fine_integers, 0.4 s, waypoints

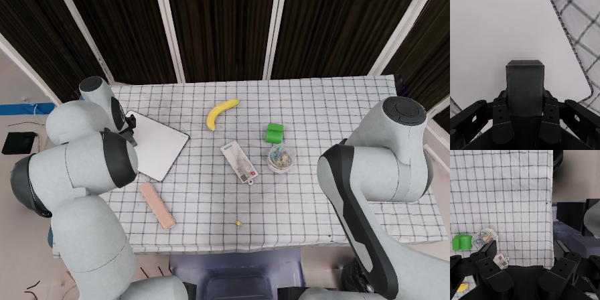R 332 -256 328, 1 -1 -100, -100 0 -1, 85. L 598 468 41, 1 1 -100, -57 82 0, 41. Camera 43 31 1077, 43 3 -90, 4 -100 -2
33235,-25558,32846,22194,-22229,230,8497,59787,46757,4098,-9359,29855,71,4104

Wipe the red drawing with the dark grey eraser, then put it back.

33234,-25558,32844,22193,-22229,229,8500,55784,46250,5373,-9396,29930,39,115
